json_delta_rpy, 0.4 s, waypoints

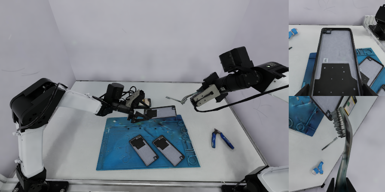R 312 -231 276, 58 37 -73, 50 54 68, 15. L 308 -6 138, -4 -96 -29, -100 3 2, 73. Camera -168 5 656, 76 1 -65, 2 -100 1

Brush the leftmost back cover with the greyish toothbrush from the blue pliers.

{"right": {"position": {"x": 15.1, "y": 47.6, "z": -24.7}, "rotation": {"roll": 0.5, "pitch": -1.9, "yaw": -4.9}, "grip": 0.00}, "left": {"position": {"x": -10.1, "y": 3.1, "z": 0.4}, "rotation": {"roll": 0.4, "pitch": -0.5, "yaw": -1.1}, "grip": 0.66}}
